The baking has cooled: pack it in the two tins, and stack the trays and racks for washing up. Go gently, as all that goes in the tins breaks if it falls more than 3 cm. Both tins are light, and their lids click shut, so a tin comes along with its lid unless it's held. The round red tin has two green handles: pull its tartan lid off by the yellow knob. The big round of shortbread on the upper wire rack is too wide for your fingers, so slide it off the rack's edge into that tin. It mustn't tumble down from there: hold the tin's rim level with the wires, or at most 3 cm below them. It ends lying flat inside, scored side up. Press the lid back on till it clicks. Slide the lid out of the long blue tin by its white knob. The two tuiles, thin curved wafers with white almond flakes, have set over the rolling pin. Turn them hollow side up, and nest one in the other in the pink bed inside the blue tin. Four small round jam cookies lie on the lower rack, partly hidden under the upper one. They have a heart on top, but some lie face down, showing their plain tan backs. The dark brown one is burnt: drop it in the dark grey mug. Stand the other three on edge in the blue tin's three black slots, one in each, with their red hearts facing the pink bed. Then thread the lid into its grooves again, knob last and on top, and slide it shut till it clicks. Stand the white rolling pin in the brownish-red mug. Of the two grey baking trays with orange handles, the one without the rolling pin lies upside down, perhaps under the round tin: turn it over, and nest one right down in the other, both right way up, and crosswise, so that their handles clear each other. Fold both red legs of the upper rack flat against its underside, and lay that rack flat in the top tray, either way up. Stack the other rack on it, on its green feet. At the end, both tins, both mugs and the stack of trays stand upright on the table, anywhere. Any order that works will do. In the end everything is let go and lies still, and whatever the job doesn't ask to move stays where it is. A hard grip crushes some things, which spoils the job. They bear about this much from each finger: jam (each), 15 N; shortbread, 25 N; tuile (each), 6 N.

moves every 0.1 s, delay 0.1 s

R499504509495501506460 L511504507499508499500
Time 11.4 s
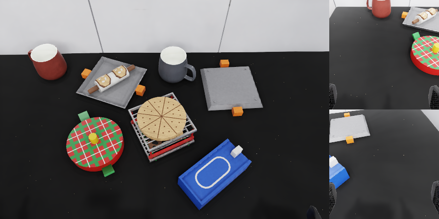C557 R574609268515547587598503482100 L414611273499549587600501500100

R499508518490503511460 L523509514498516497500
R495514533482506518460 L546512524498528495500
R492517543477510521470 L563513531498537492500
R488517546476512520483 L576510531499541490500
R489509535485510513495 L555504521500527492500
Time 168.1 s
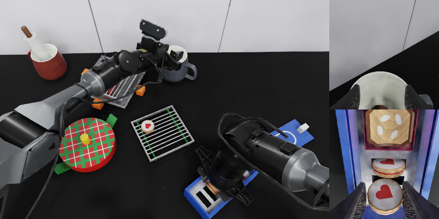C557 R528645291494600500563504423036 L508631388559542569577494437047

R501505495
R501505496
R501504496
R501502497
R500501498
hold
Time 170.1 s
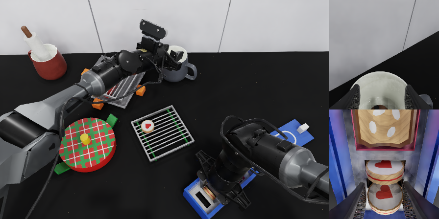C557 R527650289486599492562503422036 L508631388559542569577494437047

R501500500495499505500
R502499499497499502500
R502499498
R502499499
R502499499
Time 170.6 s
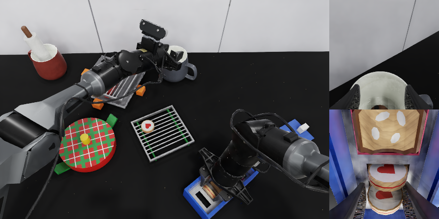C557 R527650290479597488562503422036 L508631388559542569577494437047

R502499499
hold
hold
hold
hold
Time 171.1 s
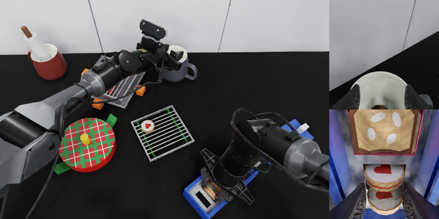C557 R528650289479597486562502422036 L508631388559542569577494437047

R500499501501500500505
R500499501501500500505
R499491501
R499482501502500500500
R500475501503500501500
R500471501504500501500
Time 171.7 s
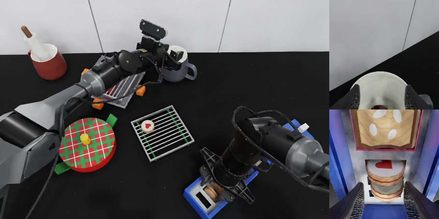C557 R527646289478597486562503422040 L508631388559542569577494437047

R500472502504499500500
R501473503504498498500
R501479509508492494500
R501485514511487490500
R499491520516478486500
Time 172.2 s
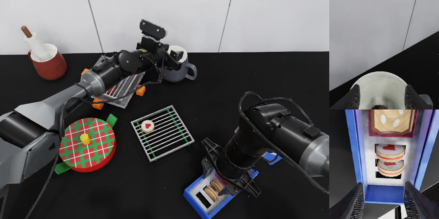C557 R528638291481598490566505425040 L508631388559542569577494437047

R498495524519471483500
R496498525521465483500
R493498526521462485500
R488498526522459489500
R483498527522458492500
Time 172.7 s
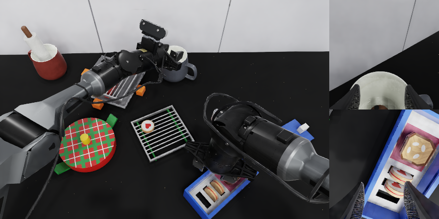C557 R527637298503599510592502461040 L508631388559542569577494437047

R478499526523457496500
R476501524522457499500
R471502524524457504500
R466499526525458508500
R461499528527461512500
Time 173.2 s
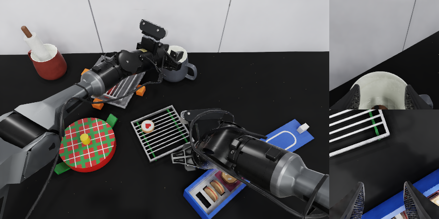C557 R519639308492593537598502518040 L508631388559542569577494437047

R460500529529465515500
R465500526526474515500
R471501522521481513500
R478500516515488509500
R484499511511491507500
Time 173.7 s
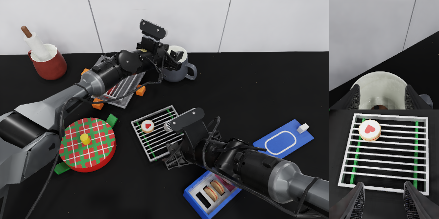C557 R507641318460574554583505555040 L508631388559542569577494437047

R483501512513491508500
R480503515515490510500
R475505521519491512500
R472506524521492514500
R477503521519494512500
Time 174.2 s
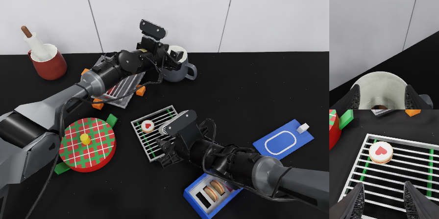C557 R499645324445559560575503566040 L508631388559542569577494437047

R483500517515496511500
R490496509510498507500
R494494504506499505500
R497493502504499503500
R497494501502499503500
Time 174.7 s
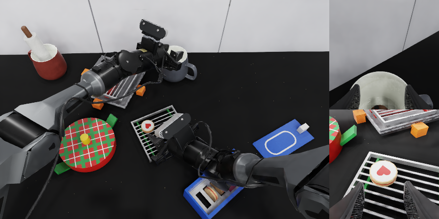C557 R494647329438545564572500569040 L508631388559542569577494437047

R498495500502500502500
R497495500502500502500
R497496499
R498497499
R498499499
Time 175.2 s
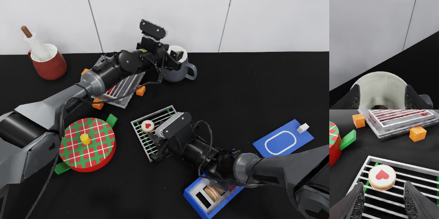C557 R494646330437543565572500569040 L508631388559542569577494437047

hold
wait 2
R494504504500501500510
R487508509500502500510
R485507513500502501505
R485503515
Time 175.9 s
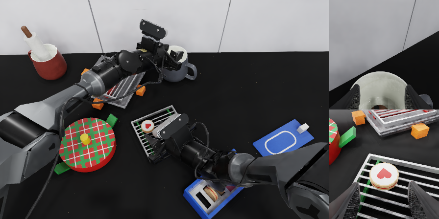C557 R492648331438544566573500568049 L508631388559542569577494437047

R487501515
R488502513
R491500509
R494499506
R496497504
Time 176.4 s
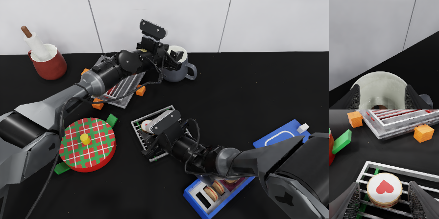C557 R489651335439543566574501568049 L508631388559542569577494437047

R497497504
R498497503
R498497503
R498498502
R499499501
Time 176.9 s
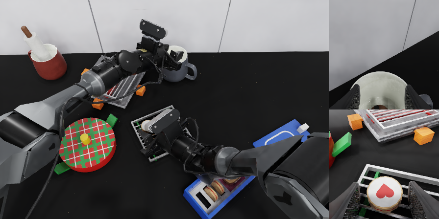C557 R488650336438542567574501568049 L508631388559542569577494437047

hold
hold
hold
hold
hold
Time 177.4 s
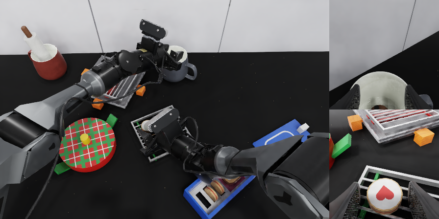C557 R488650336438542567574501568049 L508631388559542569577494437047

hold
R500500500500500500484
R500500500500500500484
R500500500500500500492
hold
hold
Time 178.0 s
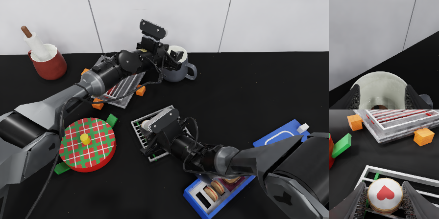C557 R488650336438542567574501568036 L508631388559542569577494437047

hold
R500492500 L500489500
R500484500 L500479500
R503482500496502500500 L500476496500501501500
R505480500493504501500 L499476493500503502500
R513486497483510501500 L495489479497507507500
R520492494474515501500 L492501468495511512500
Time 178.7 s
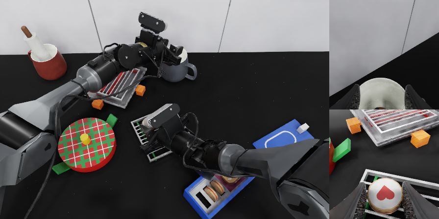C557 R489646336441547566576503565036 L508625386559544568577496436047

R528496486467521501500 L485519450491515519500
R533497479464525501500 L479532438488518524500
R537495470464528501500 L475541431485519526500
R539494463464530501500 L472544430483519527500
R539490456465533501500 L471542438484517523500
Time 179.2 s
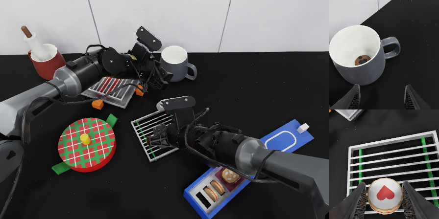C557 R500645327460575553591526532036 L500632364557568547561503421047

R539487451466533500500 L472541444485515520500
R539484444468535499500 L478532459489512515500
R538482439469536499500 L482525471491510511500
R536481436471537498500 L489514484495506506500
R535480436472538498500 L494507491498503503500
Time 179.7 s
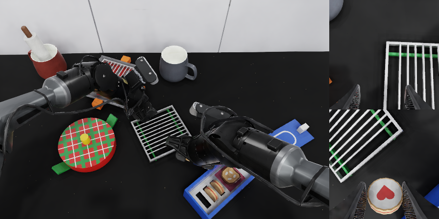C557 R516639306481594528593527474036 L490645346546585524546501411047

R527483445476536499500 L497503496
R520487454480533499500 L498501498
R510494470486527500500 L498501499
R504500481490522500500 L498501499
R501511490493515499500 L499501499
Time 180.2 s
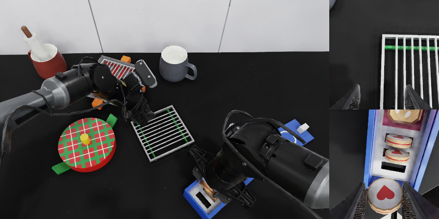C557 R523634287489599506568512428036 L489645345545586523545500411047

R500520495494510497500
R501528496494505496500
R503532497494503495500
R503530497495502496500
R503527497496502496500
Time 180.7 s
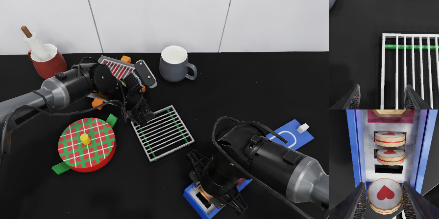C557 R523642286493600499564504423036 L489646345545586523544501410047

R503519497497502497500
R503512498
R503507497
R504505497
R504505497
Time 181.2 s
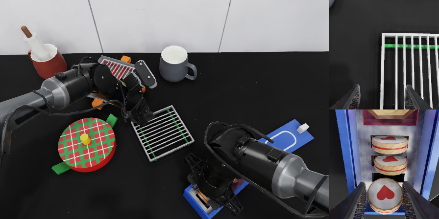C557 R523645286495600498564502423036 L489646344545586523544500410047

R504505497
R503504498
R502502498
hold
hold
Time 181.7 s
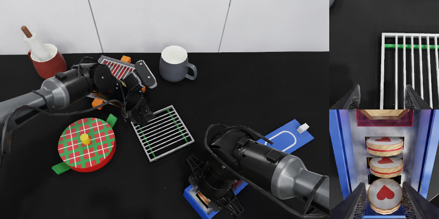C557 R524646286496600497563500422036 L489646344545586523544500410047

hold
hold
R499502500 L503507502500500500468
R498503499 L506514504500500500468
R497505498 L508518506500500500481
R496505498 L510517507
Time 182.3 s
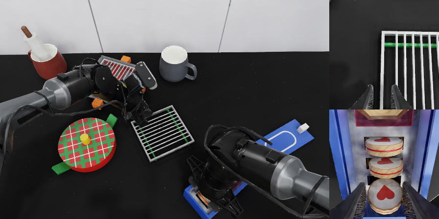C557 R524647285496600497562500422036 L489648344544587522544500410017

R497506498 L511513507
R497505498 L512509507
R498505499497500504500 L511505505
R500505500494500508500 L509502503
R501504501491499512500 L508499502
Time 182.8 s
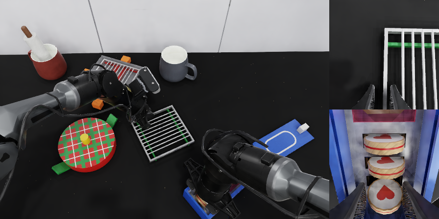C557 R523649285493600495562500421036 L490654346543588521544500410015

R502503502489499514500 L508498502
R501501501492498510500 L508499502
R500500500496498505500 L507499502
L506499501
R502500498 L503500501
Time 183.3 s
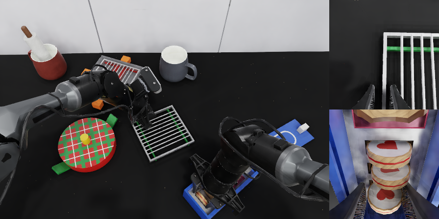C557 R522650286480597487562502422036 L492653346544587522544500410015

R502500498
R502500498
R502500499
hold
hold
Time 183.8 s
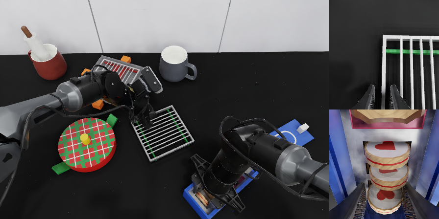C557 R523650286480597486562501422036 L492653347545587522544500410015

hold
hold
hold
R499500500500500501505 L500500500500500500485
R499500500500500501505 L500500500500500500485
hold
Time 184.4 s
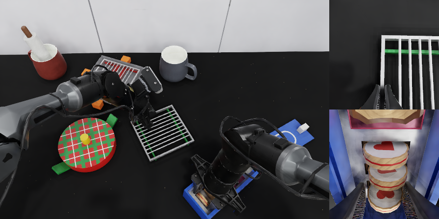C557 R523650285480597485562501422038 L492653347545587522544500410003

hold
hold
hold
L500490500
R500500500 L500481500
R500492501501500500500 L498475500
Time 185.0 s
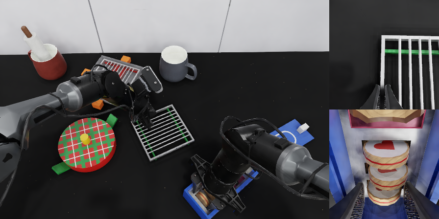C557 R523650285480597485563501422040 L492653347545587523544501410004

R500483501 L495471500499499500498
R500476501503500501500 L485473507499494500498
R499470502504501501500 L475477515499489500498
R500470504504501501500 L458482529499482500498
R501471504504500500500 L444485540500476500498
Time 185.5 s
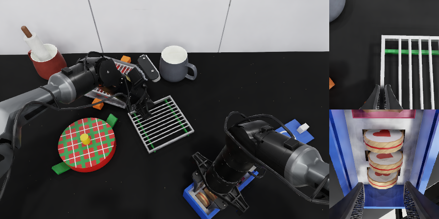C557 R523644285479597486562502422040 L489645350544587525549500413004

R508477511505502499500 L435488546500472500498
R515482519506504498500 L432490548500471500498
R531488535509507496500 L432492549500471500498
R544491547512509493500 L432495548499471500498
R556492554513508490500 L438496542498473500498
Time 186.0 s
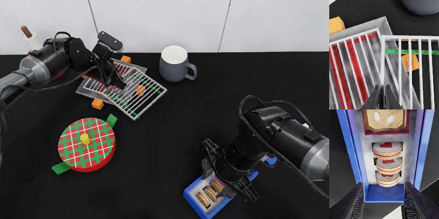C557 R529638291481598492557504418040 L465641370532586540577501437004

R561493557513507487500 L444495536498476500498
R566495556511505485500 L457495526499482500498
R568496554510504484500 L469496518499486501498
R571497551509502484500 L482497509499492501498
R572497550508501484500 L489497503499495501498
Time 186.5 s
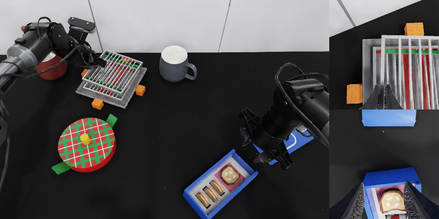C557 R555638311498600504549505413040 L447640384520586547592501460004

R574500547507500484500 L493498500
R574502545506499484500 L494497500
R568505540506498487500 L494497500
R561506536505498489500 L494497499
R546505528505498492500 L495498499
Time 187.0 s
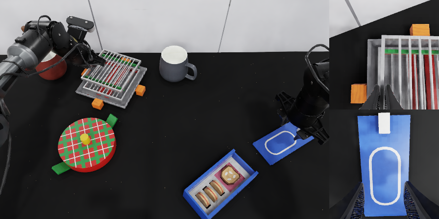C557 R584641326516598508548500412040 L446640384518587546592501462004

R534503522504498494500 L497498500
R520499516504498496500 L498498500
R511496512504498497500 L498498500
R506494509504498497500 L499498500
R505493509504499497500 L500498500
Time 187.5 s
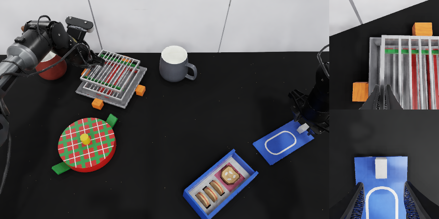C557 R594645331520597510548498413040 L446640384517587546593501463004

R504493508503499498500 L500498500
R504494508503499498500
R503495506503499498500
R502496504
R501498502
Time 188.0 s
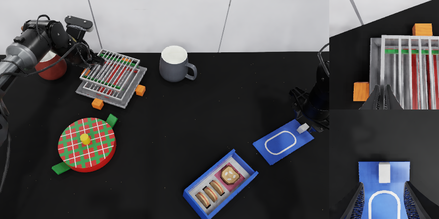C557 R595644333522597512549499413040 L446640384517587546593501463004

hold
R500498501
hold
L500507500
L500513500501501499497
L501516501
L501515502
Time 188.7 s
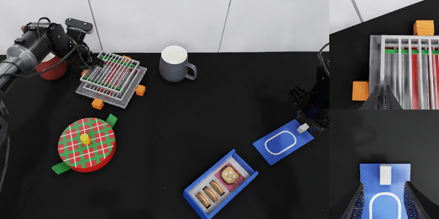C557 R595643333523597513550500413040 L445642384517587546593501463004

L502511502
L502512502
L502509502
L502507501
L502506501
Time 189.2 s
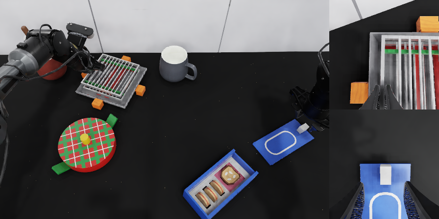C557 R595643333523597513550500413040 L445645384518586547593501463004

L502506501
L502505501
L502505501
L502505501
L501504500
L500503500
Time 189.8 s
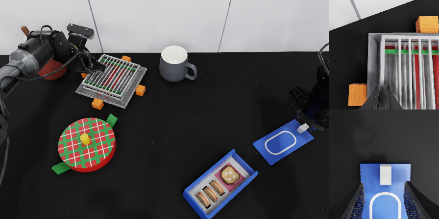C557 R595643333523597513550500413040 L445646384518586547593501462004

hold
hold
hold
hold
L500499500500499500514
L500500500500500500511
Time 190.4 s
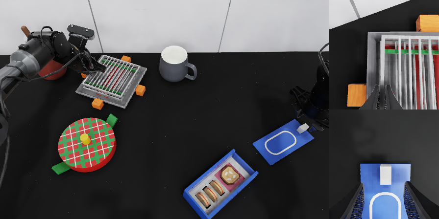C557 R595643333523597513550500413040 L445646384518586547593501462005

L499490495500500500507
L497481491
L498476487500499499500
L500474485500499499500
L513476480505498494500
